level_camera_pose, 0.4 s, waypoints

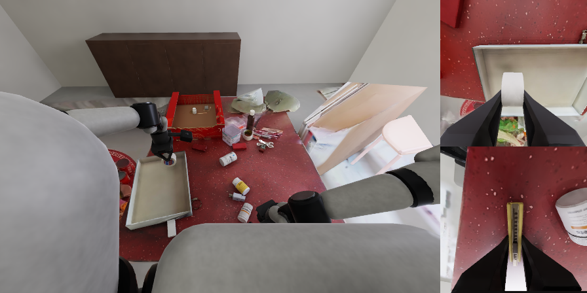R 159 560 162, 0 100 0, -43 -1 90, 19. L -208 471 401, 0 100 -1, 21 -2 -98, 30. Base. Camera 575, 0 72 69, 100 0 0
R540640291500600500457499590019 L448618350500600499521498402030 B500500500

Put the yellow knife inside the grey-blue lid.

R540640291500600500457499590000 L448618351500600500521500402000
